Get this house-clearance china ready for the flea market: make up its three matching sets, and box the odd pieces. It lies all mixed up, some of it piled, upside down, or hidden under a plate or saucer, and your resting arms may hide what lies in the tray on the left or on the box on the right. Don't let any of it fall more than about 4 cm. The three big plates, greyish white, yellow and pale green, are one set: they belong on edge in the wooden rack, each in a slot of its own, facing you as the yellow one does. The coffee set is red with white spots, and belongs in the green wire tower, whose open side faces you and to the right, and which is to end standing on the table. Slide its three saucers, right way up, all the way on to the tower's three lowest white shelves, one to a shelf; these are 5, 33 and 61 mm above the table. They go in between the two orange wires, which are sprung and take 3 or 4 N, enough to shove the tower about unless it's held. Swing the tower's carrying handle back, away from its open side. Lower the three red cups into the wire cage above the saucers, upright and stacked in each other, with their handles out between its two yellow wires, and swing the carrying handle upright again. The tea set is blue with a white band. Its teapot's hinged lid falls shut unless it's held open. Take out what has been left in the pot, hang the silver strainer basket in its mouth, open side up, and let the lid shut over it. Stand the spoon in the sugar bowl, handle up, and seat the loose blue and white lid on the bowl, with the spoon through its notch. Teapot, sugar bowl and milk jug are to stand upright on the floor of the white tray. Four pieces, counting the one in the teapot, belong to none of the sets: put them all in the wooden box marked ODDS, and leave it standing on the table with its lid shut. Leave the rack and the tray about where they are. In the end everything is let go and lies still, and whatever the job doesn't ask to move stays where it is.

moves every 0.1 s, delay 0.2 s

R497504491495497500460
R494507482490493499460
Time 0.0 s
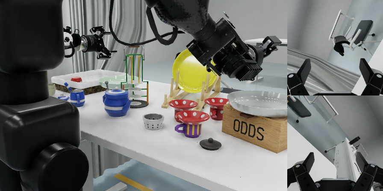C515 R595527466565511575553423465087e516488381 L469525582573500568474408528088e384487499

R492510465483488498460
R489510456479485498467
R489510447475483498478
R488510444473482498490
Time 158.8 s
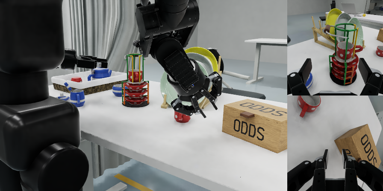C515 R544558425548572550583445501032e514475343 L471538506598513518482500598085e366479500

R475508529512509526500
R477507528511509524500
R484506520508507518500
R489503515506504512500
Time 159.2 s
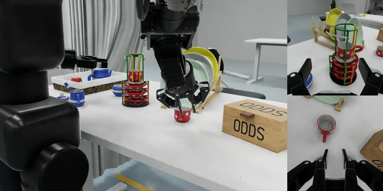C515 R532562437525578558597483482032e512480346 L471538506598513518482500598085e366479500

R496505508503502506500
R500507506
R501505503
R500502501
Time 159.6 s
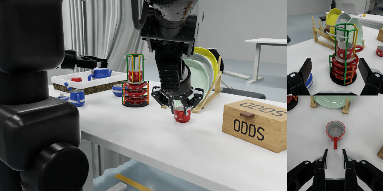C515 R528563442516577562597499476032e511483348 L471538506598513518482500598085e366479500

hold
hold
R502507506
R504514511
R503515514
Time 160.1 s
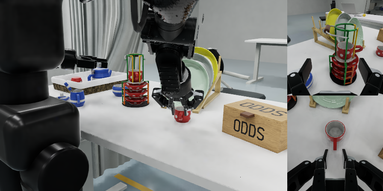C515 R529565443516577562597499476032e511484350 L471538506598513518482500598085e366479500

R503514513500499500500
R501508508500499500467
R501503504500499500467
R500500501500500500480
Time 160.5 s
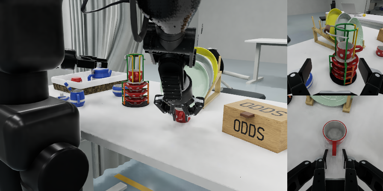C515 R530571447516577562597499476026e510488355 L471538506598513518482500598085e366479500

R500500500500500500491
R499500500500500500492
R499501500500500500492
hold
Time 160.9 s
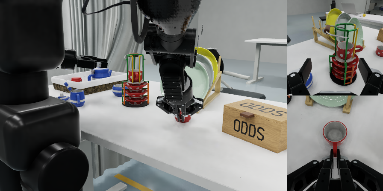C515 R530571448516577562597499477009e511488356 L471538506598513518482500598085e366479500

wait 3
R500494497
R500488495
R499475502500499500492
R497466509500498500492
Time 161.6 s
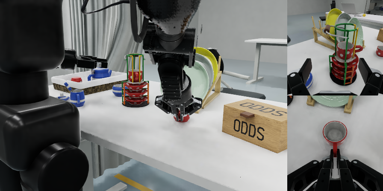C515 R529570447515577562597499477009e511487355 L471538506598513518482500598085e366479500

R491452521501495500492
R486444528501494499492
R484438533502493499492
R482438532502492499492e521486519
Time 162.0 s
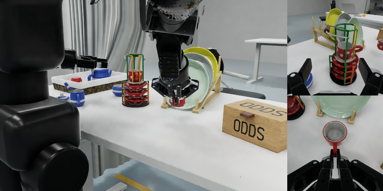C515 R526556451512578562598500481009e514483354 L471538506598513518482500598085e366479500

R482439533502492498492e532473527
R482440533501492498492
R481447537501491497492
R479455542502489497492
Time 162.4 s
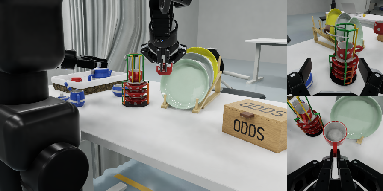C515 R516534463505578563600501491009e523477363 L471538506598513518482500598085e366479500

R471470548502488498492
R468481553502487498492
R466490549502488499492
R470493543502489500492
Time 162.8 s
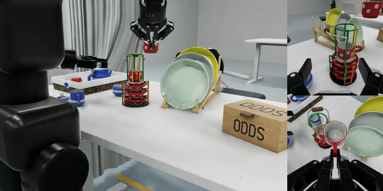C515 R506520480497577563600499505009e531466381 L471538506598513518482500598085e366479500

R479503527501493500492e496488532
R489508515500497500492e498487520
R497505506
R499499504
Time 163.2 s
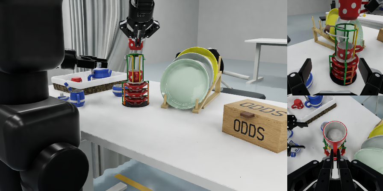C515 R496520493490577563599499517009e529463397 L471538506598513518482500598085e366479500

hold
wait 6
R500503499
R501505497501501500492
R501508496
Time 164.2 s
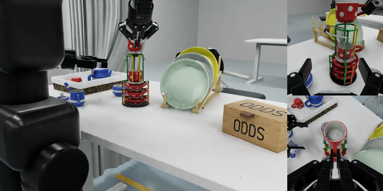C515 R495521495489577563598499518009e529462399 L471538506598513518482500598085e366479500

R501506496e503487503
R501506497e503482506
R503503500
R501503500
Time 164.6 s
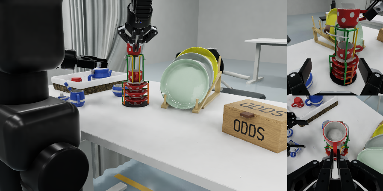C515 R495524493489576564599500517009e529461399 L471538506598513518482500598085e366479500

R501505500
R500507499e500492505
R500508499e500491506
R501505501
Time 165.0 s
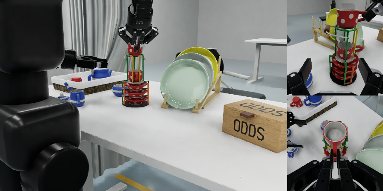C515 R495525493490576564599499517009e530458400 L471538506598513518482500598085e366479500

R500507500
R500507499
R500508499
R500508499e499498504
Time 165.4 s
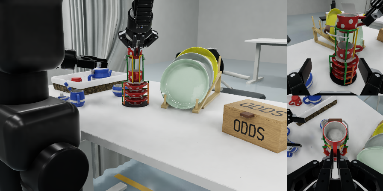C515 R495528494490576564599499517009e529457402 L471538506598513518482500598085e366479500

R500507499e499497505
R500506500
R499507500
R499507499
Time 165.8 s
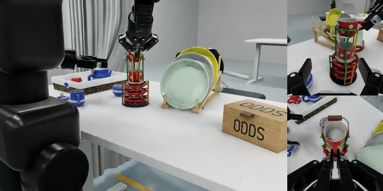C515 R495530493490576564599499517009e529457402 L471538506598513518482500598085e366479500

R500507499
R500508499
R500508499
R499508499
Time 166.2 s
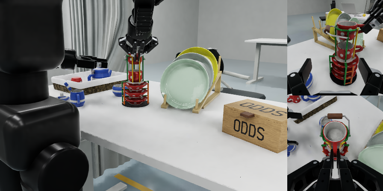C515 R495533493490576564599499517009e529458403 L471538506598513518482500598085e366479500

R499508499
R499508499
R500508499
R500508499
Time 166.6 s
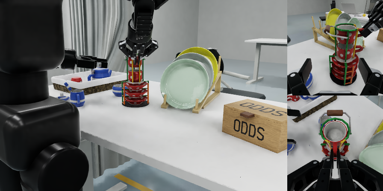C515 R495535493490576564599499517009e528459403 L471538506598513518482500598085e366479500

R500507499
R499507500
R500508501
R500508501
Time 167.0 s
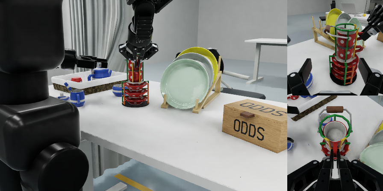C515 R495538494490576564599499517009e527461404 L471538506598513518482500598085e366479500

R500505500500501500516
R500502500500501500516
R500501500500500500513
hold
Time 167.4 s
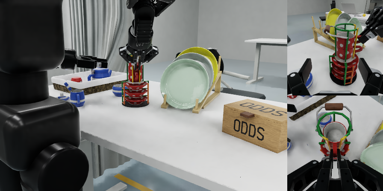C515 R496540494490576564599499516015e527462404 L471538506598513518482500598085e366479500

hold
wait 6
R502491495 L494503508497496503493
R504482490 L488506516495493506493
R505481487 L478510527493488509495
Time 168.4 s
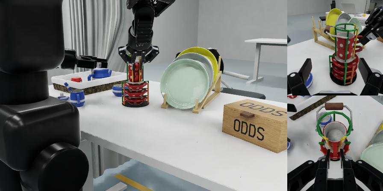C515 R495540494490576564599499516023e527462404 L471538506597514518481500598085e366478501

R504485485 L472512535491484511500
R502492490 L465515543489480514500
R503496497 L462516548488478516500
R502498500 L460516551487478516500
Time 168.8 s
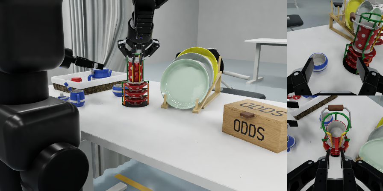C515 R496534489490576564599499517023e530458400 L462544518589531534462508592079e362473502

R502499500 L461515551487478516500
R501499501 L461514551488477516500
L462513553488477516500e502493504
L462514553488478516500e507498505
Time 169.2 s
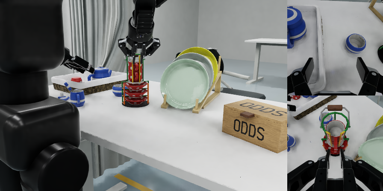C515 R496534488490576564599499516023e530458399 L445553538564559550432513572079e359466504

L462515551488478515500
L470512543490481513500
L477508538492484511500
L486506526494489507500
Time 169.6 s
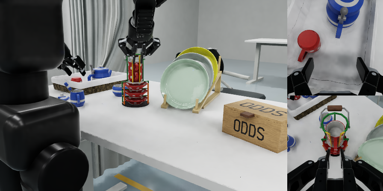C515 R496534488490576564599499516023e530458399 L429560556534578552412506548079e362465505

L491504519496492504500
L497502509498496502500
L501500504
L502500500
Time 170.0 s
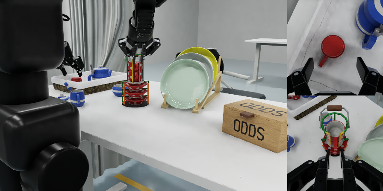C515 R496534488490576564599499516023e530458399 L420563568515586548405499531079e369467508

hold
hold
L502506504
L503511507
L505515508
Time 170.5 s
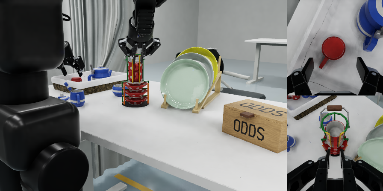C515 R496534488490576564599499516023e530458399 L421564568514586548405499530079e371468508

L505516508
L505515507
L505514506
L504508503500500500460
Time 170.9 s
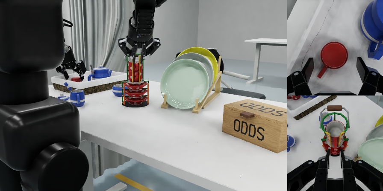C515 R496534488490576564599499516023e530458399 L422569572514586548405499530079e376472508

L503503500500500500460
L501500500500500500460
L500500500500500500460
L500500500500500500460
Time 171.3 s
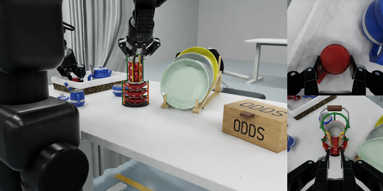C515 R496534488490576564599499516023e530458399 L423572573514586548405499530052e380474507

L500500500500500500460
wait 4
R496498495500501507508 L500494500
R491496491500502514508 L500488500
R490491486500504522506 L503478496499500497490
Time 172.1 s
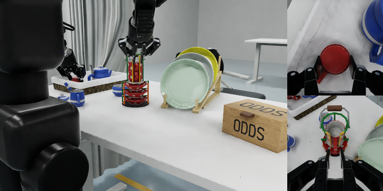C515 R495533488489576564599501516024e530458398 L423571573514586548405499530052e379474507

R488487483500505527500 L505471492498499495490
R489485482500505530500 L510464481494497489490
R488485481500505531500 L514461471492495484490
R490485482501506531500 L517456465491494480490
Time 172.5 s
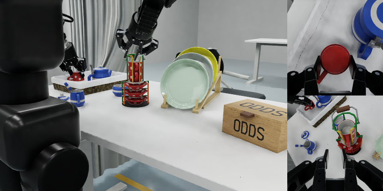C515 R489529483467568565593534513031e532458390 L426562569519587545404506529052e373468508

R490486482500506531500 L517454461490494479490
R490486482500506530500 L517452460489494479490
R489486482500506530500 L518452460489494479490
R489487482500505529500 L519453460490494479490
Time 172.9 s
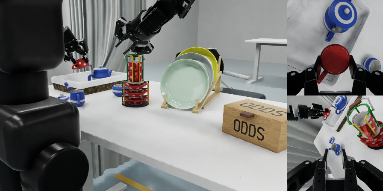C515 R482521477444546569569572508031e533461380 L436544554542584535409538517052e359459505

R489488483499505528500 L519454459490494479490
R492492487499504521500e492517484 L520461457489494478490
R494496490499502515500e492515486 L518472452487494477490
R496499498500501508500 L518489444483493476490
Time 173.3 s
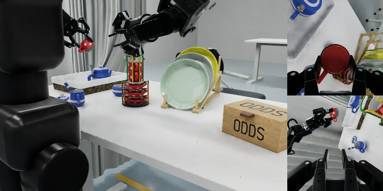C515 R477514471435521573536593505031e531466373 L447522539565570529426567503052e348454499

R495500505 L521495442482492475490
R497500505 L525499443483493473490e494555454
L528499445485493472490e502562445
L529500445483491471490
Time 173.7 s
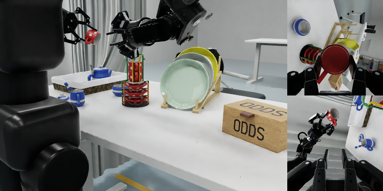C515 R475514470434515573526596504031e529470371 L456514520584549525454587483052e342469485

Re497505494 L530498446483491471490
Re496506494 L526499455485493475490
R499502498 L522500462487494479490e525532449
L516500473491495485490e521522459
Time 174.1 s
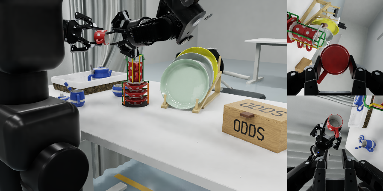C515 R475513471434515574526596505031e528471371 L467513499595518527493592462052e346490465

L511500481493495489490
L505499491497498494490
L501501497
hold
